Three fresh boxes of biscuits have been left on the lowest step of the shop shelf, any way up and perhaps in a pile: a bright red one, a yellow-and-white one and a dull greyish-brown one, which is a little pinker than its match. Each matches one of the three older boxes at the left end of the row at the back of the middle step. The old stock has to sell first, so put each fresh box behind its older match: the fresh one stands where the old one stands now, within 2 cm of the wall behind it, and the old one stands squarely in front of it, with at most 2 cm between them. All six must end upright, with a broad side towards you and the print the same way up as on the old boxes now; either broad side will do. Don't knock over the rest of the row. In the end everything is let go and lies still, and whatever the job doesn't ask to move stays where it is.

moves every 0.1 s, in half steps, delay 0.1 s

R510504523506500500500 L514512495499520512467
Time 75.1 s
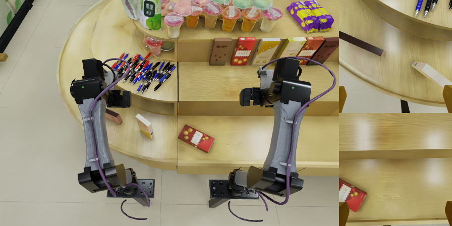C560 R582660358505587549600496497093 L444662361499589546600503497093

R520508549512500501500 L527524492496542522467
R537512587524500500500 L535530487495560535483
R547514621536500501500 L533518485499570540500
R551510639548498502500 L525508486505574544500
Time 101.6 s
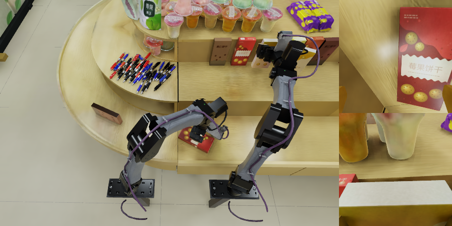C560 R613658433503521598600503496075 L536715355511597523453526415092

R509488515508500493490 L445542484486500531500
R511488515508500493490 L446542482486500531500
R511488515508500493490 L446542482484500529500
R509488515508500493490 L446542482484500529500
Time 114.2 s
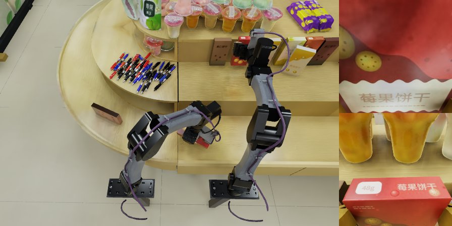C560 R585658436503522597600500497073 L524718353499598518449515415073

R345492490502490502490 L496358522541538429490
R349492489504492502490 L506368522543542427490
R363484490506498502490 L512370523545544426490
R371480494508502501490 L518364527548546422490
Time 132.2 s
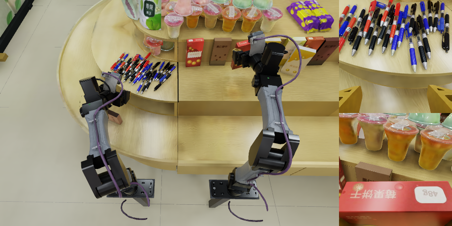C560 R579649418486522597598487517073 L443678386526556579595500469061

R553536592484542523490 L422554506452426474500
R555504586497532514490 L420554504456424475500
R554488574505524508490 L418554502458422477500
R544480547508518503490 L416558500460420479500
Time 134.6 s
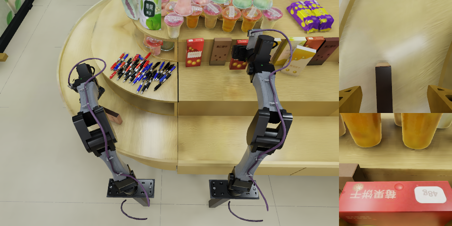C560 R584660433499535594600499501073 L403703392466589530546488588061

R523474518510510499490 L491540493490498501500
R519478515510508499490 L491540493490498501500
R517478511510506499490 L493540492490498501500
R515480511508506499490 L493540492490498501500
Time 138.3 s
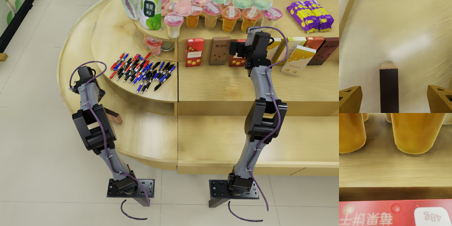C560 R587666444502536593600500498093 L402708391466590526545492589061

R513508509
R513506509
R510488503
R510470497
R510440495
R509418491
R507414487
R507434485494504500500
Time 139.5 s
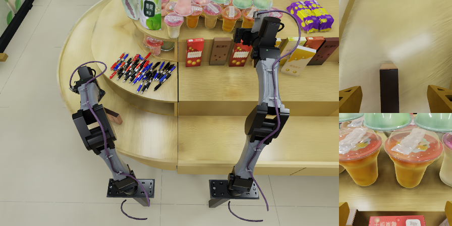C560 R586647439502533594600500498093 L402708391466590526546492589061

R466500416506504500500
R451488442518506497500
R422510474524504496500
R407542493522504498500
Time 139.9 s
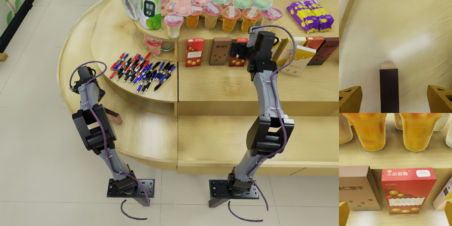C560 R580654427502538593600500498093 L402708391466590526546492589061

R418550504522506498500
R437536511522510498500
R470504522526512500500
R490492533524512500500
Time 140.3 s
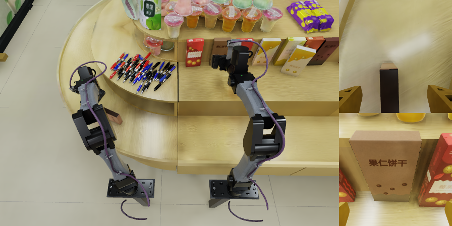C560 R563668427500536593600499501093 L401708391466590526546492589061

R506494530518512501500
R510512521508510499500
R507512512504508500500
R504506506504506500500
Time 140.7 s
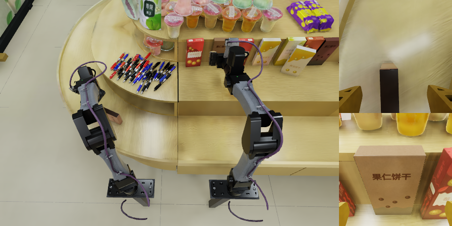C560 R562666430503528596600498498093 L401708391466590526546492589061

R502508506
R502510504
R504512504
R502512504
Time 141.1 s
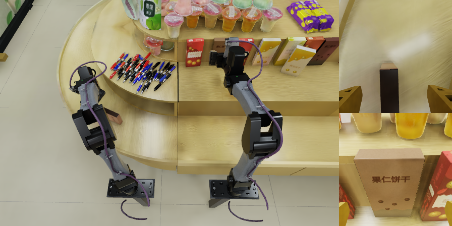C560 R562665430503527596600498497093 L401708391466590526546492589061

R504512504
R502514504
R502514504
R504514504
R502514504
R502514504
R502514504
R502514504
R502514504
R502516504
R502516502
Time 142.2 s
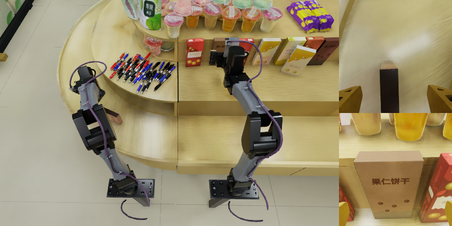C560 R563665430504526597600498496093 L401708391466590526546492589061

R502514502
R502508500
R500506500
R500508500
R500508500
R500508500
R493508515498498500500
R486508531
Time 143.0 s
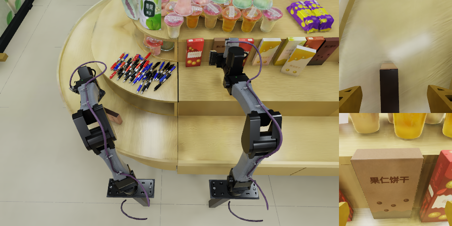C560 R563666431505526596600498495093 L401708391466590526546492589061

R488506529
R492490521
R498476506
R500468504506500502500
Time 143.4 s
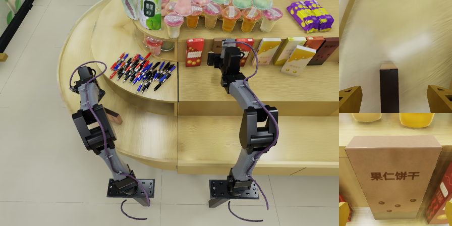C560 R561671434504529596600498496093 L401708391466590526546492589061

R500472504506500502500
R500472504
R500472504
R500472504
R500472504
R500472504
R500474502
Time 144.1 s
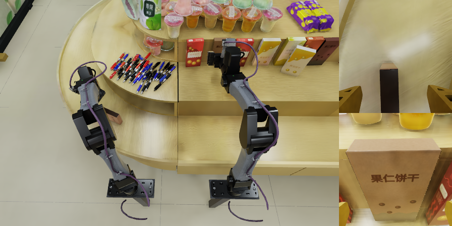C560 R561670434504528596600499496093 L401708391466590526546492589061

R500482502
R502492500
hold
hold
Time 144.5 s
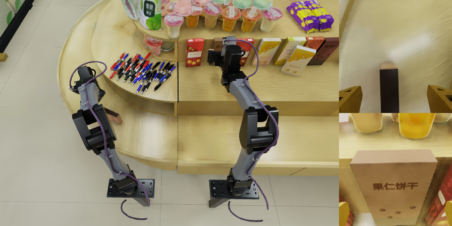C560 R561667435504526596600499496093 L401708391466590526546492589061

hold
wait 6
R499500518 L502520500496500498500
R497498540504500500500 L502540498490500495500
R496504552 L502556496485500493500
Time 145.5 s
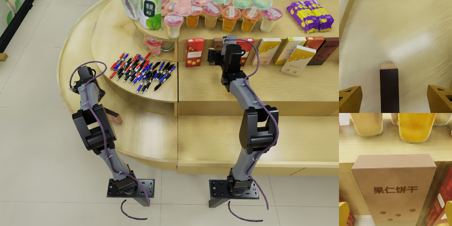C560 R561664437504523597600499496093 L402709390466591525546493589061

R496524552 L504564496483500493500
R497532540 L504556494485500493500
R498528530496500500500 L504546494490500495500
R499524516 L504540494490500495500
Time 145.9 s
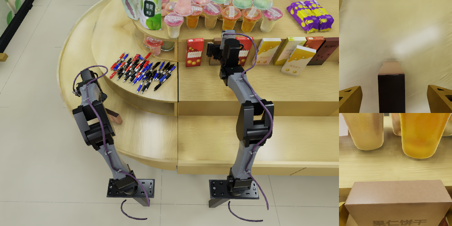C560 R560664444504522598600499496093 L402718390469593518546498589061

R499524510 L504538496490500495500
R498524506496500500460 L502532498492500497500
R500524506496500500460 L502526498494500496500
R500524506496500498474 L502514500
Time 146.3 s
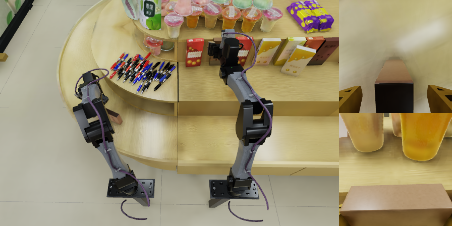C560 R560664444504521598600500496078 L402723389471595514546501589061

R500524506496500498475 L502508500
R498524506496500498475 L500506500498500498460
R500524506 L500506500498500498460
R500524506 L500506500498500500460
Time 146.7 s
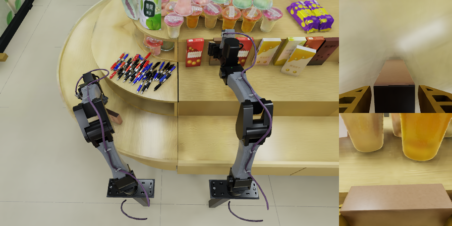C560 R560664444504521598600500496078 L402724389471595513546501589033

R500524506 L502506500498500500477
R500524506 L502506500498500498479
R500524506 L500506500498500498480
R502524506 L502506500498500498480
R502502496 L502506500
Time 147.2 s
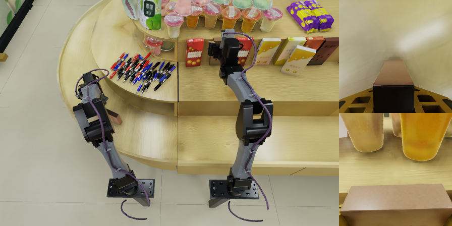C560 R560664445504521598600500496078 L402724389471595513546501589021

R501480484496498498490 L500506500
R499472460496496498490 L502506500
R499462438496494500490 L502506500
R493458408498492500490 L502506500
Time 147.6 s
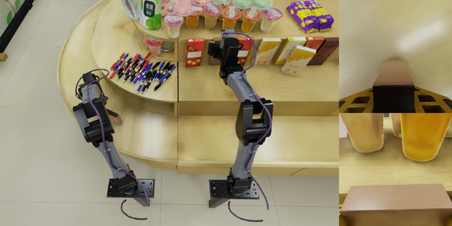C560 R560664444504522598600500496078 L402724389471595513546501589021

R487452385500490500490 L502506500
R462452397506488500490 L500490502502500500490
R442452418508486501490 L498474504506500504490
R402464449510484501490 L499446508514500505490
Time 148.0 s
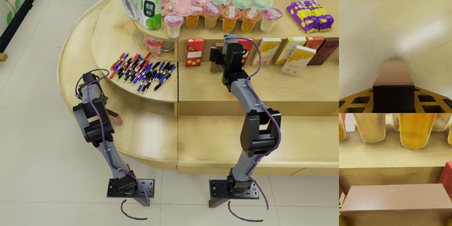C560 R559662432502524597600500498078 L402724389471595513546501589021

R381478467510484501490 L497418510521500508490
R386482475510488501490 L523384510523514510490
R402482481510494503490 L547352508523528510490
R431486491510500503490 L573334504521546510490
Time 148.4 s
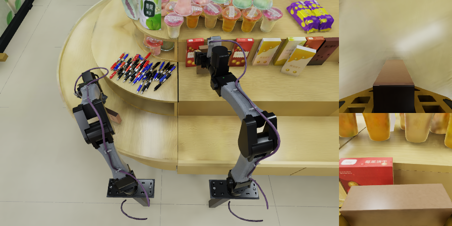C560 R539660427491523597600499510078 L402718390469593518547499588022

R448490498508504503490 L594334501515560511490
R472486502508504503490 L608342502513572509490
R490474501510504505490 L611346506513576509490
R502460500512504505490 L613348507515580507490
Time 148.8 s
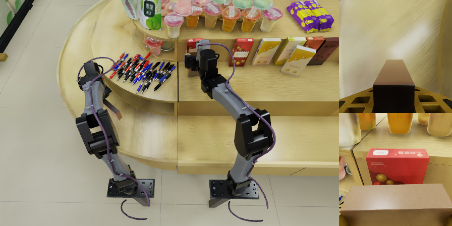C560 R530664426489524596599498511078 L413698390470590532568497573022

R504458500512504505490 L615350507515582507490
R502460498510504505490 L619358507515582507490
R502460498510504505490 L625364505515582507490
R502462498510504505490 L631382502515576507490
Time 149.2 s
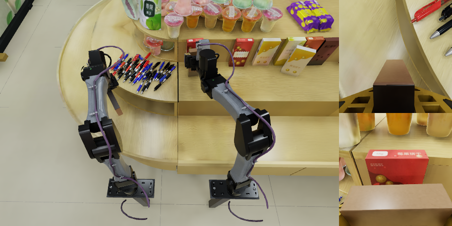C560 R530663427490524597599498510078 L428681394480587545590498544022

R500464498510502505490 L634396500513572507490
R500466498510502505490 L628422496512560505490
R500466498510502505490 L620436497512552503490
R500466498510502505490 L598454497510540499490
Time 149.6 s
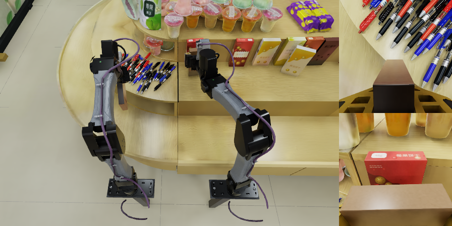C560 R530663427491523597599498510078 L448671397493585552599502510022

R500466498510502505490 L582456498510532499490
R500466498510502505490 L556456498512520497490
R500468496508502505490 L536462495510514497490
R500472496508500503490 L522466494508510495490
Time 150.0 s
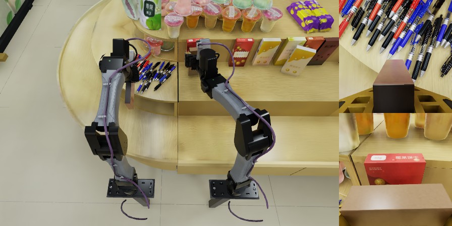C560 R531662427491522597600499509078 L456669397497584554600503501021

R498476496506500502490 L518466495508508495490
R498480494 L518466495508508495490
R498482494 L518466497510508495490
R498484494 L518468497510508495490
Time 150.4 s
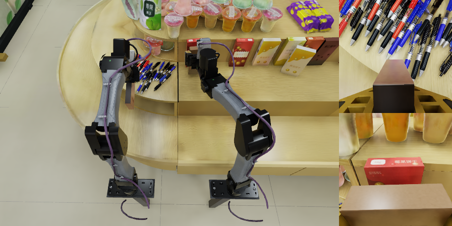C560 R531661427492520598600500509078 L456669397497584554600504500021

R498484494 L518468497510508495490
R498482494 L518468497510508495490
R498484494 L518468497510508495490
R498484494 L518468497510508495490
R498484494 L518468497508508495490
R498484494 L514468497508506495490
R498484494 L512472495508504497490
R498484494 L508482493
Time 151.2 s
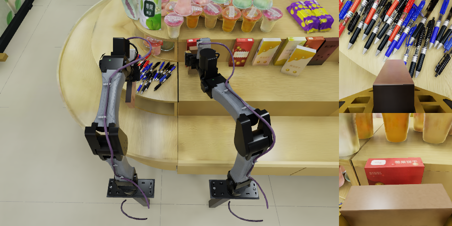C560 R531661427492520598600500509078 L457667398500583555600502498021

R500484496 L505484492
R502486496 L505484492
R502486496 L505484492
R502486496 L505484492
R502486496 L505486492
R502486496 L505486492
R502486496 L503486492
R502486496 L503486492
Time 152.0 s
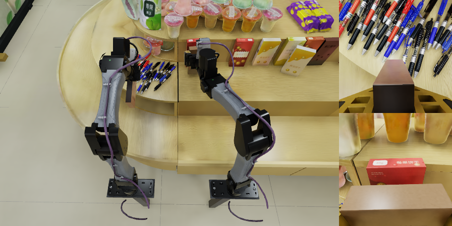C560 R530661427491520598600500509078 L458667398500583556600502497022

R502486496 L504488494
R502488496 L504488494
R502490496 L504488494
R502490496 L504488494
R494492506500498500490 L504488494
R487496519 L502488494
R486506525496498498490 L502492494
R484538529490498497490 L500496496
